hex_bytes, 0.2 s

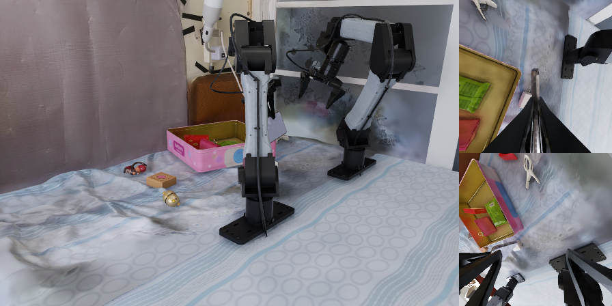R 279 258 1266, -37 93 6, 93 37 6, 98. L 128 291 1184, 49 87 5, 74 -39 -55, 9. Camera 455, 0 33 94, 100 0 0

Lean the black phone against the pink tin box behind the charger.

8008008008008008000007A780784182E7449A7FFF
